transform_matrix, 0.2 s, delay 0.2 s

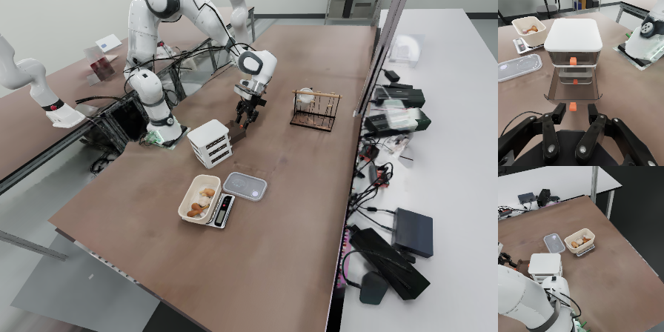R 420 131 81, -30 -53 -79, -88 47 2, 48. Camera 880 -602 744, -34 56 -76, 91 41 -10
matrix: -0.359 -0.882 -0.305 0.420 -0.703 0.471 -0.533 0.131 0.614 0.023 -0.789 0.081; gripper: 0.048

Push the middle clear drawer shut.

matrix: -0.348 -0.890 -0.294 0.402 -0.682 0.456 -0.571 0.078 0.643 0.002 -0.766 0.081
